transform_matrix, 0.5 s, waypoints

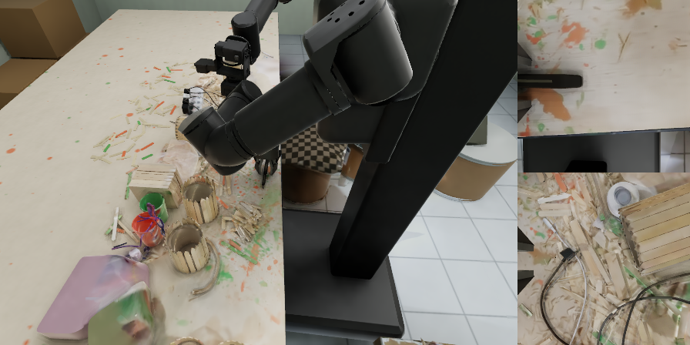R 280 -171 146, 0 0 -100, -30 -95 0, 17. L 160 -31 16, -1 0 -100, -100 1 1, 31. Camera 115 634 703, 7 -69 -72, -99 -11 0
right matrix: 0.954 -0.299 -0.005 0.280 -0.300 -0.954 -0.002 -0.171 -0.004 0.003 -1.000 0.146; gripper: 0.017
left matrix: -0.013 -1.000 -0.009 0.160 -1.000 0.013 -0.002 -0.031 0.003 0.009 -1.000 0.016; gripper: 0.031

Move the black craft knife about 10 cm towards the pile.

right matrix: 0.954 -0.300 -0.005 0.280 -0.300 -0.954 -0.001 -0.171 -0.005 0.002 -1.000 0.146
left matrix: -0.014 -1.000 -0.003 0.163 -1.000 0.014 -0.001 -0.030 0.001 0.003 -1.000 0.016; gripper: 0.000
